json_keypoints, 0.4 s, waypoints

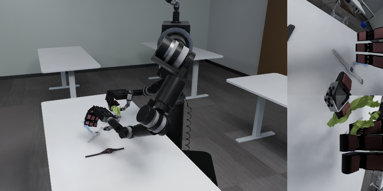R 473 22 121, 0 93 -38, 98 -6 -16, 0, tips -23 94 154, -18 115 143, -19 97 86, -17 116 63. L 525 262 100, -3 -80 -59, -100 8 -6, 67, tips -25 -97 159, -19 -166 176, -25 -189 153, -23 -207 124. Base. Camera 49 1868 930, 11 -93 -34, -99 -11 0
{"right": {"points": [472.9, -88.8, 166.1, 462.9, 23.0, 122.5, 482.6, 21.7, 119.3], "thumb": [-22.9, 94.4, 154.0], "index": [-18.4, 114.7, 143.4], "middle": [-19.1, 97.1, 86.1], "ring": [-17.0, 116.1, 62.5]}, "left": {"points": [529.0, 358.6, 170.8, 482.1, 265.6, 97.2, 568.5, 258.6, 102.1], "thumb": [-25.2, -96.9, 158.8], "index": [-18.8, -165.6, 176.3], "middle": [-24.5, -189.3, 153.1], "ring": [-22.8, -207.3, 124.1]}, "base": [0.0, 0.0, 0.000]}

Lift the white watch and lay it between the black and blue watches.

{"right": {"points": [483.0, -132.6, 162.3, 486.4, -13.3, 145.9, 504.8, -16.5, 138.7], "thumb": [-22.7, 94.5, 153.8], "index": [-18.5, 115.5, 144.1], "middle": [-19.6, 97.1, 86.1], "ring": [-16.6, 115.9, 62.3]}, "left": {"points": [551.2, 277.9, 145.8, 505.7, 183.7, 72.9, 591.2, 177.7, 77.9], "thumb": [-25.7, -96.7, 158.9], "index": [-19.0, -165.3, 176.1], "middle": [-24.8, -189.0, 152.8], "ring": [-23.0, -207.0, 123.9]}, "base": [0.0, 0.0, -0.003]}
